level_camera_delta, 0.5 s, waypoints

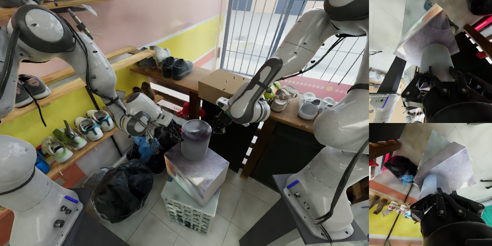R 143 651 605, -43 90 3, 13 9 -99, 0. L -36 651 585, 55 83 11, -15 -2 99, 61. Camera 624, -2 69 73, 100 2 0

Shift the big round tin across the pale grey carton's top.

R468481489500499504501 L527476494502502494501
